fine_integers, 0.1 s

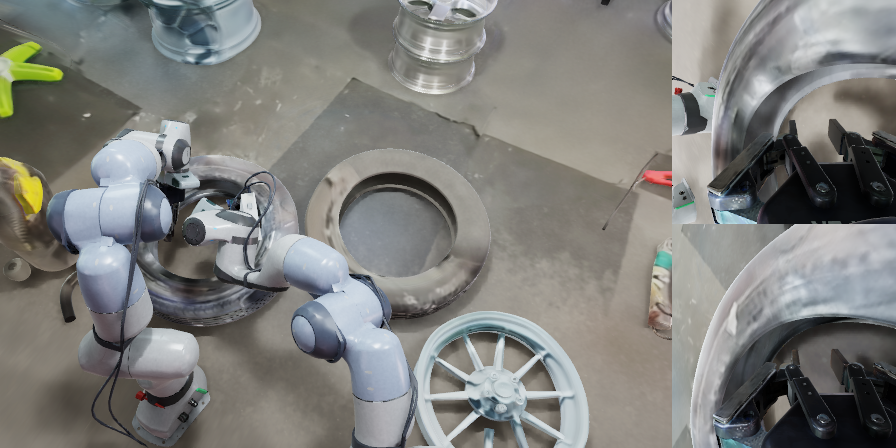R 499 361 130, 62 9 -78, -66 -48 -58, 40. L 345 540 136, -65 -12 -75, 64 46 -62, 40. Camera -90 -215 1337, 48 22 -85, 42 -91 0
49921,36091,12957,-22857,13007,-7400,3985,34522,54026,13624,-12645,-21841,6153,3970

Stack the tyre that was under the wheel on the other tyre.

50331,37083,8302,-23076,12806,-7722,3973,34821,54849,8892,-12016,-21834,5937,4034
